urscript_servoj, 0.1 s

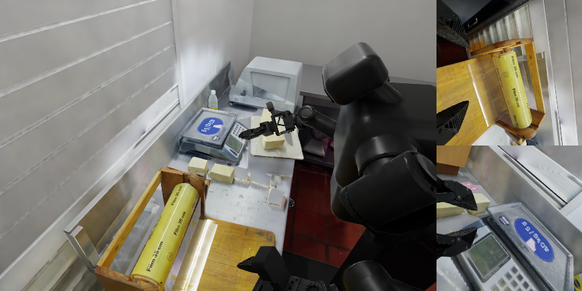R joints 23 -17 -37 -114 -71 50 0, 417 -408 159, 86 16 -48, -22 -73 -65, 34. L joints 57 8 49 -160 26 47 -33, 269 343 259, 79 -19 -59, -25 -97 -2, 95. Camera 199 601 888, 26 -75 -61, -94 -33 1
servoj([0.3967, -0.2904, -0.6444, -1.9857, -1.2336, 0.8716, 0.0044]) # right
rq_move(163) # right
servoj([0.9881, 0.1362, 0.8588, -2.7901, 0.4592, 0.8201, -0.5735]) # left
rq_move(0) # left

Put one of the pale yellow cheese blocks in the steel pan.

servoj([0.5175, -0.3075, -0.4859, -2.1873, -1.0382, 0.7906, -0.0587]) # right
rq_move(53) # right
